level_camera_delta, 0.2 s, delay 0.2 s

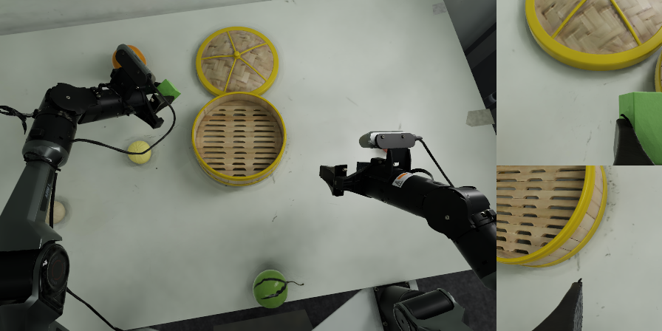R 188 594 156, -41 79 44, 91 37 18, 85. L -181 619 331, 52 70 49, 64 6 -76, 32. Camera 748, 0 96 27, 100 0 0

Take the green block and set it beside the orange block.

R390477570480480537492 L548472466514522487468
